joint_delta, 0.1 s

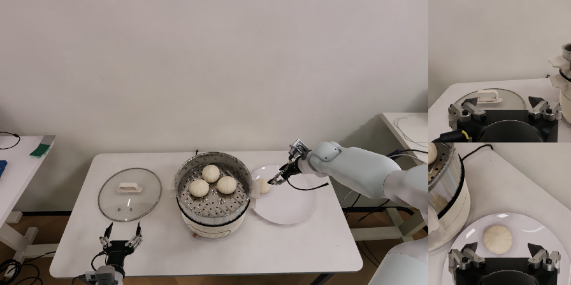R joints 37 42 -106 69 82 -17 -30, 630 -292 134, 35 37 -86, 73 -68 0, 89. L joints 102 -84 -33 -120 -5 4 -4, 413 272 165, 97 7 -24, 5 -100 -6, 90. Camera 13 -37 1001, 68 0 -73, -1 -100 0

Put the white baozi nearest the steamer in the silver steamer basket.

R475512500479499516495501
